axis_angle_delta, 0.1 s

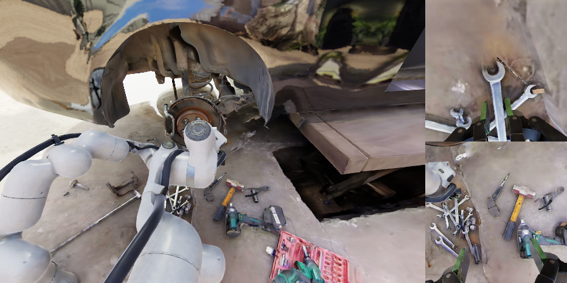R 347 -328 392, 49 -2 -87, 2 -100 4, 88. L 566 -123 6, 7 0 -100, 3 -100 0, 26. Camera -244 -368 980, 79 2 -61, 2 -100 0

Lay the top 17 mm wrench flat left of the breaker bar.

left position: 0.1 -0.2 -0.7; rotation: 0.00 -0.08 -1.00 0.4
